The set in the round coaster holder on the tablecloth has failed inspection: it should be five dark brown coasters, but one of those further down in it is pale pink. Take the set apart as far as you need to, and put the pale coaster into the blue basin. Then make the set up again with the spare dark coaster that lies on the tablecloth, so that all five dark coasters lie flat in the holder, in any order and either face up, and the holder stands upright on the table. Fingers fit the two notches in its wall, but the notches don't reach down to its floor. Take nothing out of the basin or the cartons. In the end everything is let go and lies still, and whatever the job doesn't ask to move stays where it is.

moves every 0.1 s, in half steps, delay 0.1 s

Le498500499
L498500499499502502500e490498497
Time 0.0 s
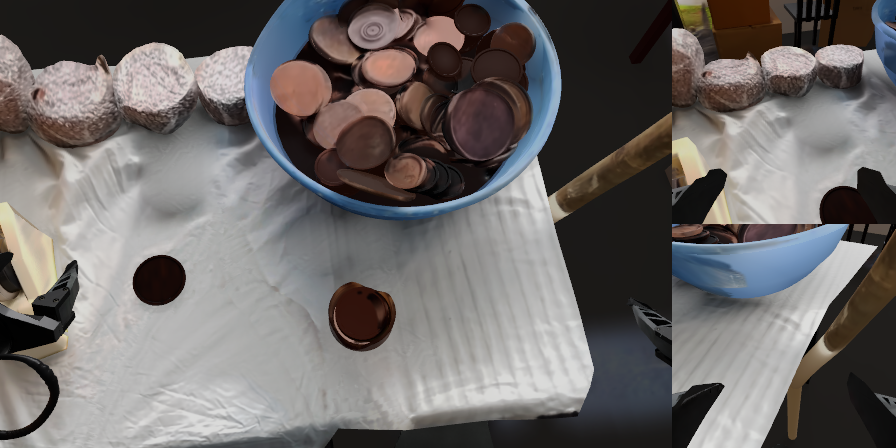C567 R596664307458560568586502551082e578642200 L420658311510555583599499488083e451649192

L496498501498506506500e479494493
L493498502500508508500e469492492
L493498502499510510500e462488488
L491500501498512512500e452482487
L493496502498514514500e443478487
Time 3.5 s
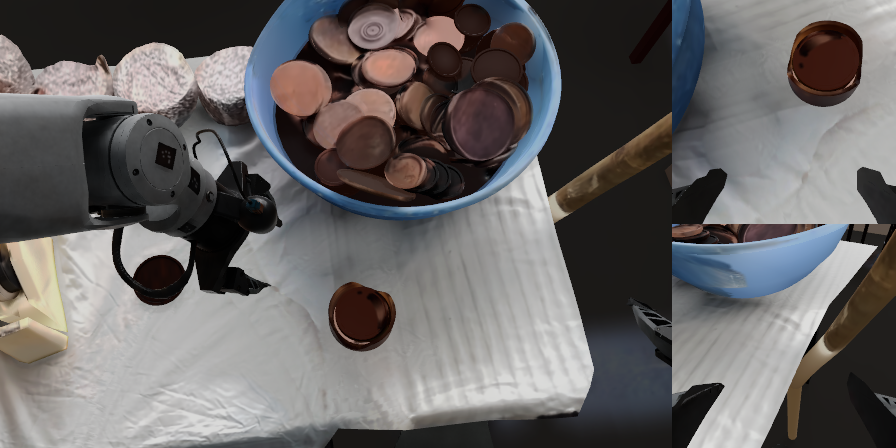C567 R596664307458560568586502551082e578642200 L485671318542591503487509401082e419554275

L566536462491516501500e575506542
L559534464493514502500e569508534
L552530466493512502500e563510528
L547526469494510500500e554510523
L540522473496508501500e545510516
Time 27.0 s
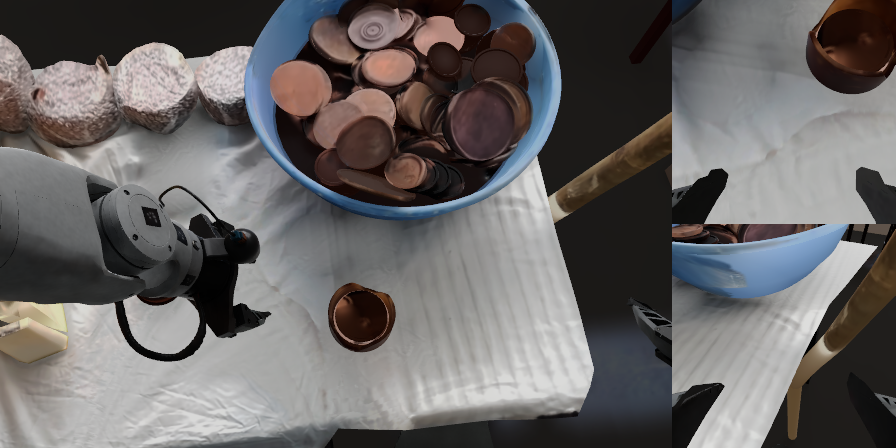C567 R596664307458560568586502551082e578642200 L479684311541590513531500405081e430552280

L562502490500538500500
L562502490500536500500
L560502489500536500500
L556502488500534500500
L536502492500522500500
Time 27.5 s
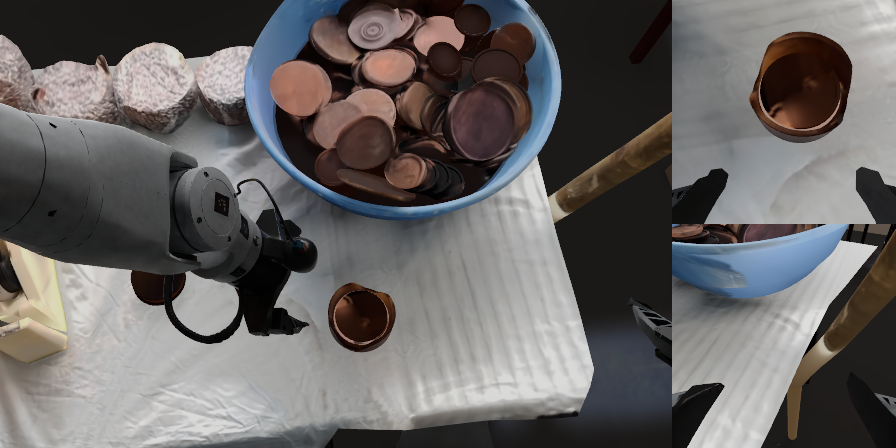C567 R596664307458560568586502551082e578642200 L497684308542591497494500400081e442553285

L529502494500518500500
L526502496500518500500
L529500494500516500500
L523502494500512500500
L518502495500510500500
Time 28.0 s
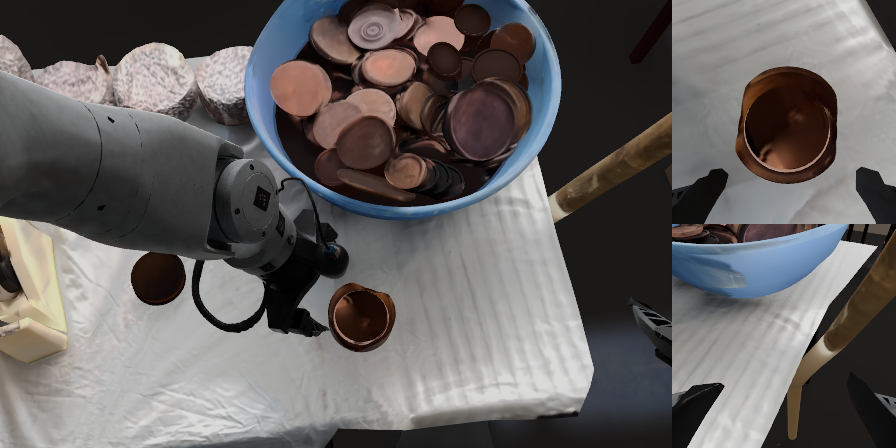C567 R596664307458560568586502551082e578642200 L504684307541591490477500403081e449555287

L514502496500508500500
L511500497500508500500
L511500499500506500500
L511502499500506500500
L509502497500506500500
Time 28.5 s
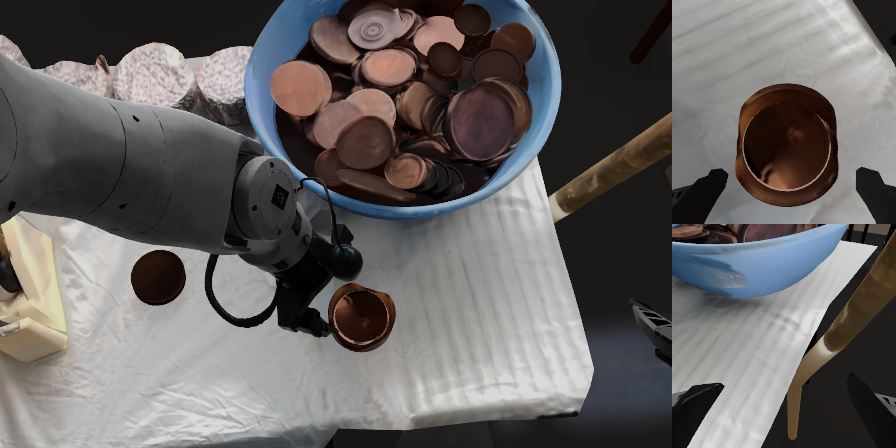C567 R596664307458560568586502551082e578642200 L507684306540591488471500404081e451555288

L509502497500506500500
L505500497
hold
hold
hold
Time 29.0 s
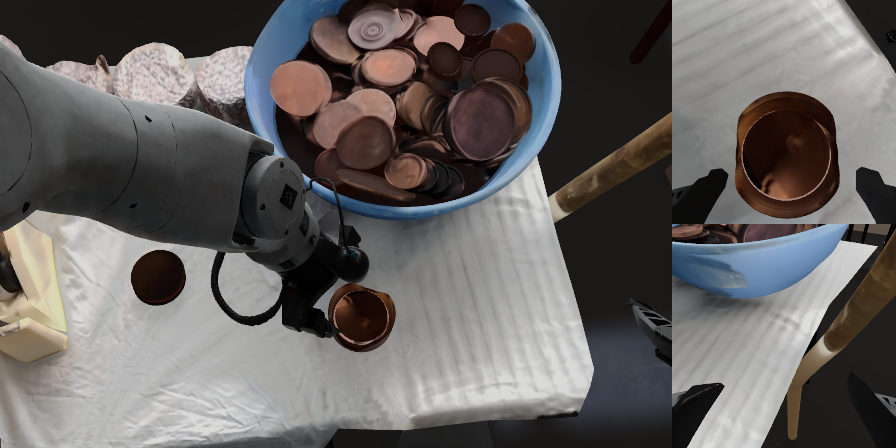C567 R596664307458560568586502551082e578642200 L509684306540591486467500406081e453556288

L507518498
L512532495
L513536492
L506522495
L503518497
L503518499
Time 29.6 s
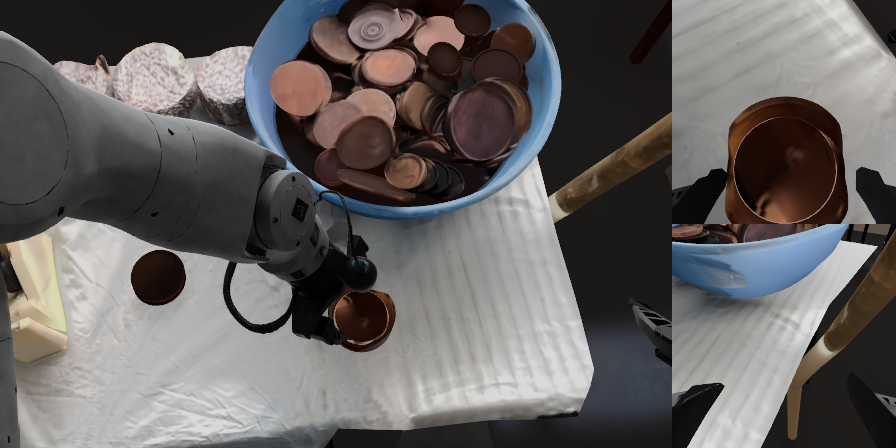C567 R596664307458560568586502551082e578642200 L512690305540590486467500406081e455561290

L503520497
L503516499
L501514498
L500512500e520504502
L500512500e523502501
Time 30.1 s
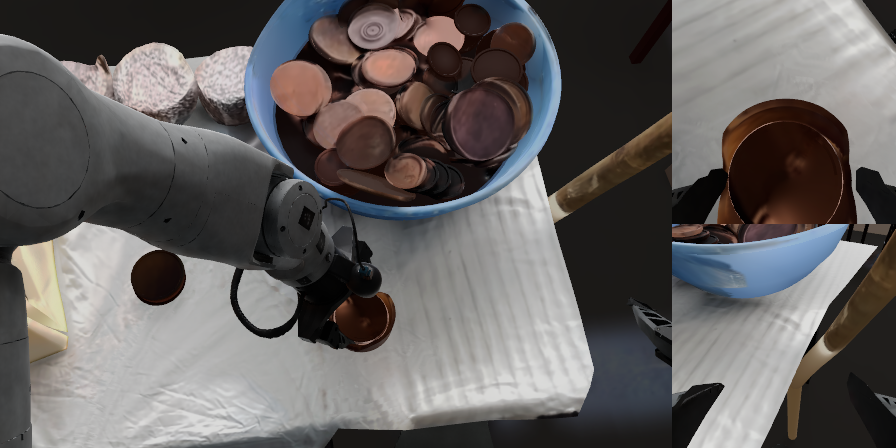C567 R596664307458560568586502551082e578642200 L513693304541590486467500406081e457563291

L500512500
L499510502
L500506500
hold
hold
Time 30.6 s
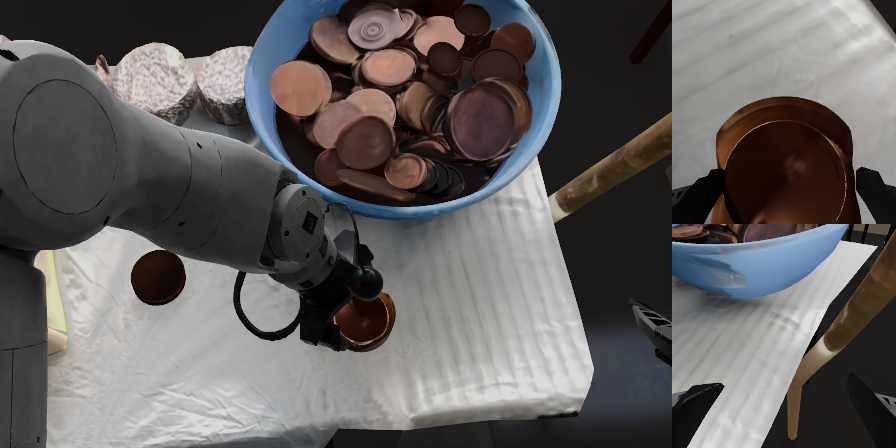C567 R596664307458560568586502551082e578642200 L514695304540591486467500406081e459564291

hold
L497502501500498500474
L497502501500498500474
L498500499500500500486
L498500499500500500486
L498500499500500500486
L497482501
L497462501
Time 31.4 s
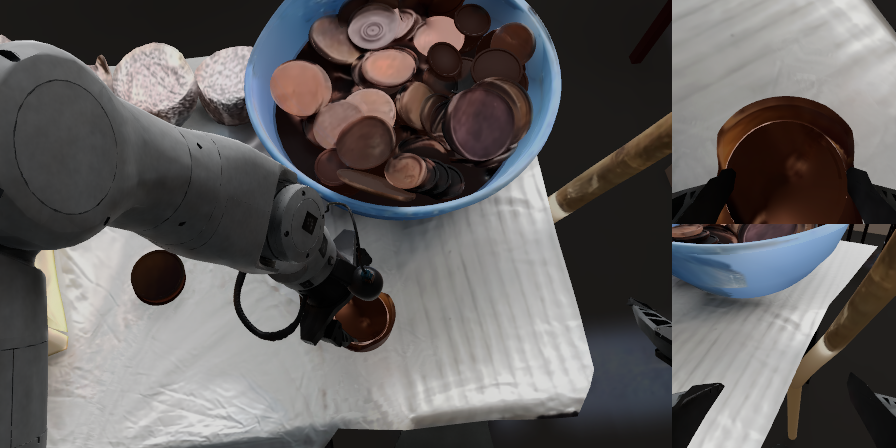C567 R596664307458560568586502551082e578642200 L514695304540591486467500406070e459564291

L501450504
L501450504
L492456506
L483462507
L468478509500482500490
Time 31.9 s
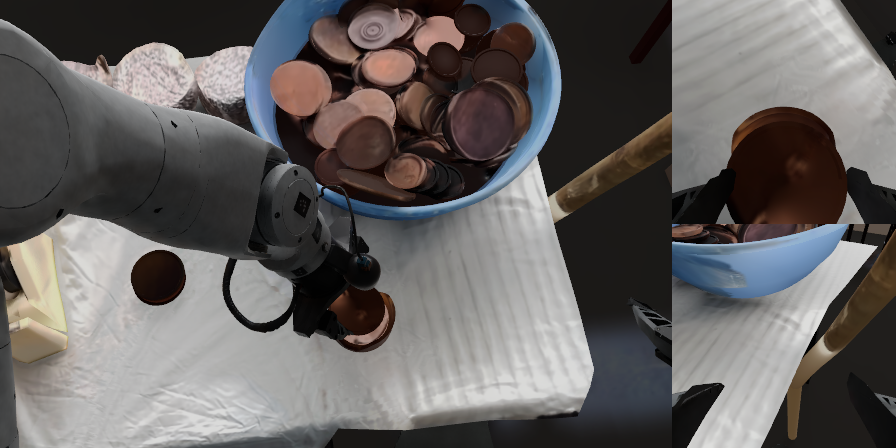C567 R596664307458560568586502551082e578642200 L512684304540591486467500406070e456555288

L455492511500468500490
L438500510500464500490
L433500513500464500490
L429502513500464500490
L431502514500464500490
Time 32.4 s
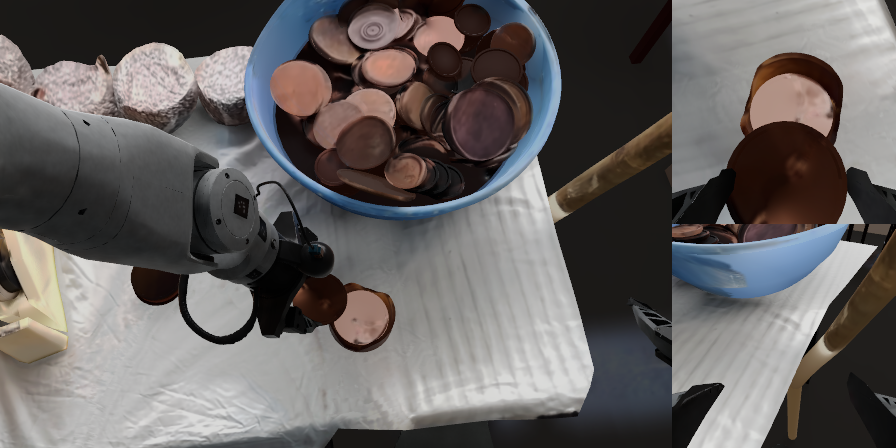C567 R596664307458560568586502551082e578642200 L498683307542591498495500400070e446552285

L431502514500464500490
L431500514500466500490
L431502514500464500490
L431502514500464500490
L431502512498464499490
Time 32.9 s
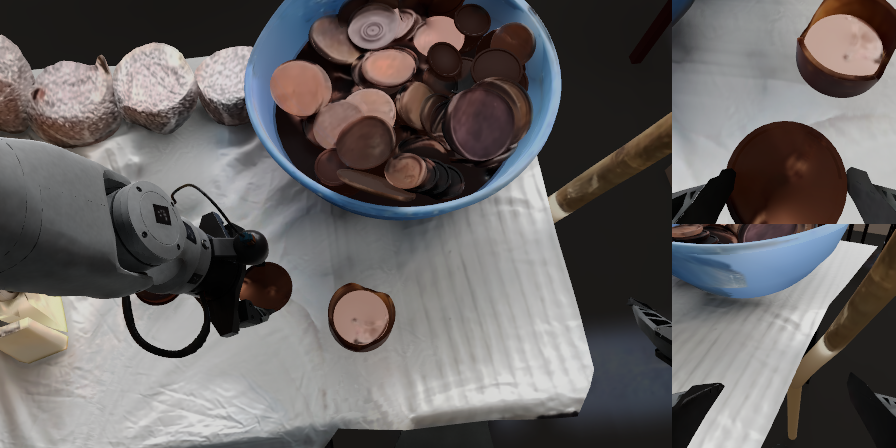C567 R596664307458560568586502551082e578642200 L482684311541591511524501403070e435551282

L431500514500464500490
L431502514500466500490
L431502512500464500490
L431502514500464500490
L431502512500466500490
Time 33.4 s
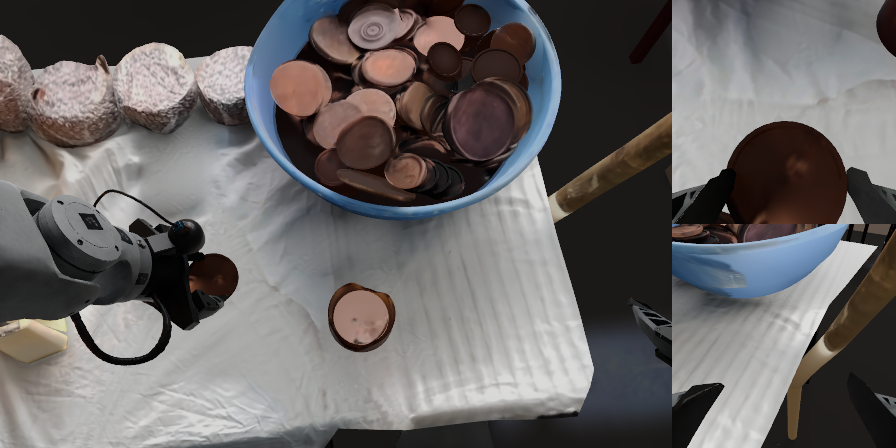C567 R596664307458560568586502551082e578642200 L462685315535591524557500418070e424551276

L430502516500464500490
L432500517500466500490
L458498512502480501490
L468506509502482501490
L468512509501480498490
